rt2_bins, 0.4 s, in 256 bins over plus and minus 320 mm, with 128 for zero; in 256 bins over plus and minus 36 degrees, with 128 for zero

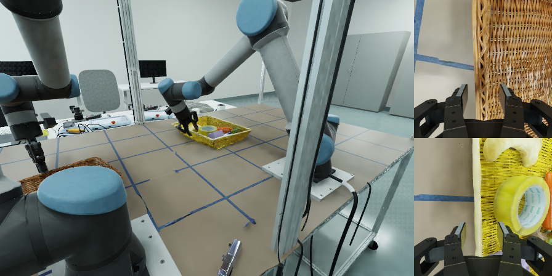R 524 -135 78, 6 -50 -87, 12 -86 50, 40. L 463 498 86, -35 -9 -93, -90 -25 36, 40. Camera -343 355 440, 77 -52 -38, -56 -83 0

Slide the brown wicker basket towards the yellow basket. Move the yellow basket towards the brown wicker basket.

0 128 126 126 128 128 128 134 127 128 126 128 130 131 135
